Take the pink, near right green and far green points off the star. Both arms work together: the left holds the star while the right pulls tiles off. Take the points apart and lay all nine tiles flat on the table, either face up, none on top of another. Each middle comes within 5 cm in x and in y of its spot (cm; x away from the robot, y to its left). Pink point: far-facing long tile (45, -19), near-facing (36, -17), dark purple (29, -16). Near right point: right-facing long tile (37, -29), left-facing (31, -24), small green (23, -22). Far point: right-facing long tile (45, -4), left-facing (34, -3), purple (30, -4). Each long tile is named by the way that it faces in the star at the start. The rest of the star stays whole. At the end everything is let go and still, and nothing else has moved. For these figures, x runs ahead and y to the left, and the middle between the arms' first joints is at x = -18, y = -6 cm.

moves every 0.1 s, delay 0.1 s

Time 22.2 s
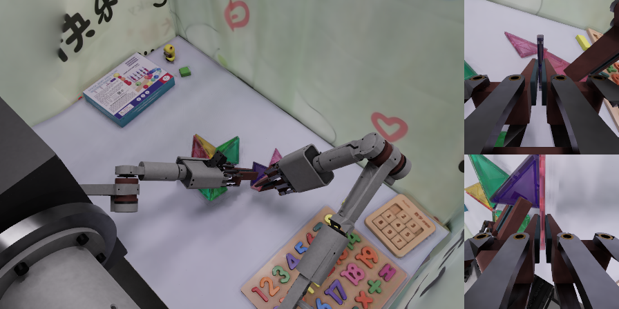C557 R511711358445581520557553437005e518685275 L509713368582552525548463421004e359696348

R500500500502500502500
R501501499505499504500
R503503497509498506497
R503504496512497508497
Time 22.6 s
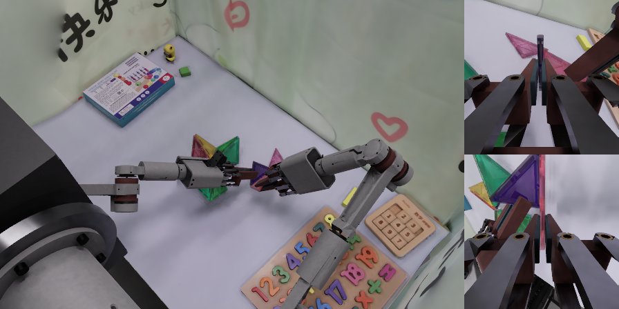C557 R512711359442578523556559441005e518686273 L509712368582552526548464420004e359696348

R506506493510498507497
R510506492508498505497
R519505500503508500497 L502497500490501501497
R527505509499517496497 L505496499481502503497
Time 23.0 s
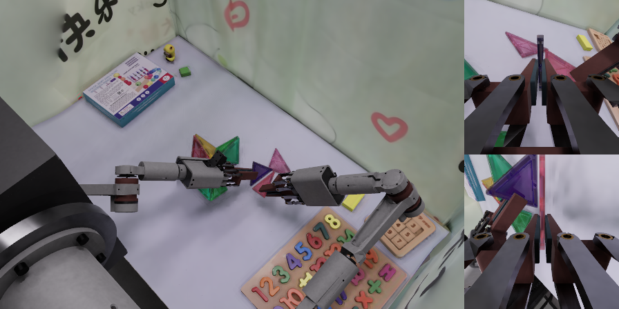C557 R515713357436569533551571451005e517689267 L509713367581553523548460422004e360696350

R532500527499530493497 L510492500468502507497
R536497542499541491497 L513491500456503511497e550496547
R534494548503544493497 L515492504460501511497e549493555
R533493551506545494497e442508513 L513500505466501513497
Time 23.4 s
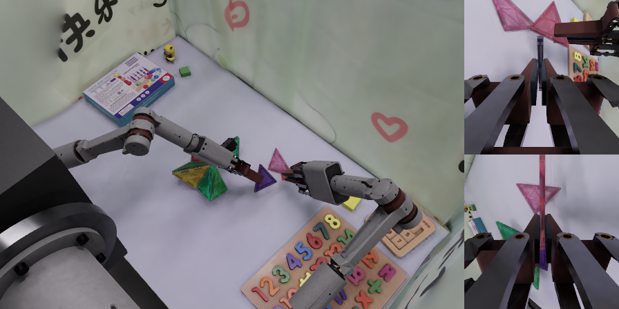C557 R531713371468575557526565429005e508691264 L512712365574566487553431450004e374695361

R526499545507538496497e441505515 L508509503479501509497
R520504538508531498497 L505513503491500504497e503498529
R509510524506519499497 L501512500496500502497e494500532
R502515510503507500497 L500509503
